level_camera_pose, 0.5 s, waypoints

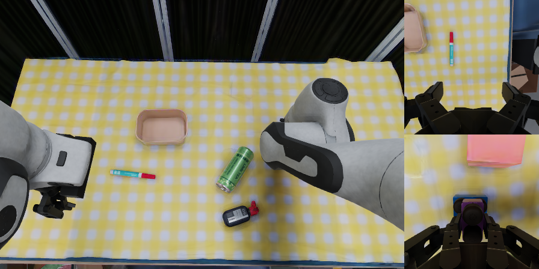R 251 790 278, -1 100 -1, -19 -1 -98, 30. L -253 548 116, -2 100 1, -8 1 -100, 85. Camera 862, 0 93 37, 100 0 0
R563697319499600499481499402030 L437637279498600501492501400085

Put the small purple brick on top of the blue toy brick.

R563698320500600499480499402053
